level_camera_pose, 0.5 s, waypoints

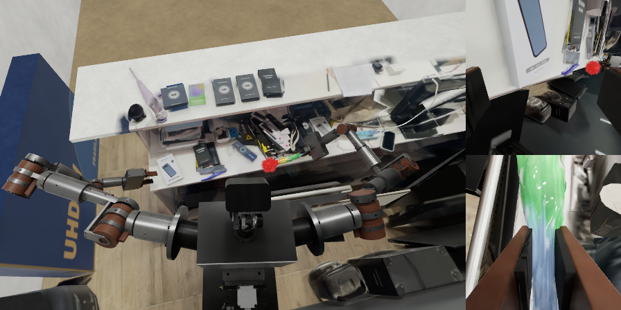R 414 1273 674, -48 87 -4, -30 -13 94, 12. L -446 1235 509, 77 54 34, 50 -84 21, 71. Camera 1325, 0 89 46, 100 0 0
R603818419452587496470487594012 L389809377577554534550416521071

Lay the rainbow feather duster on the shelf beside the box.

R603806419452587496470487595001 L389809377577554534550416521072
